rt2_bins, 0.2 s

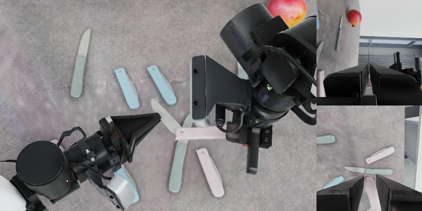R 223 -145 139, 2 13 -99, -99 16 0, 19. L 247 -21 125, 54 -84 -2, 4 0 100, 1. Camera 2 -15 723, 41 -2 -91, -1 -100 2

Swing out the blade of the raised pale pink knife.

0 124 131 128 127 128 100 255 128 132 128 129 128 154 255
